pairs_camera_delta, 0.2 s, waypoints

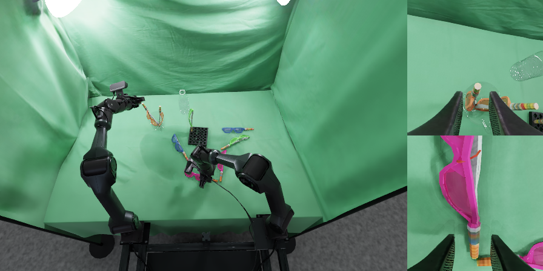R 30 196 1049, 21 56 80, 32 -81 48, 29. L -323 -159 1059, 24 -18 95, 94 -19 -27, 28. Camera 1026, -2 -53 -85

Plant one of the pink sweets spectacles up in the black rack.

R: position x=+1 y=+5 z=+9 rotation rx=-0.8 ry=+1.2 rz=-0.1 grip=-1 | L: position x=+0 y=+0 z=+0 grip=+1
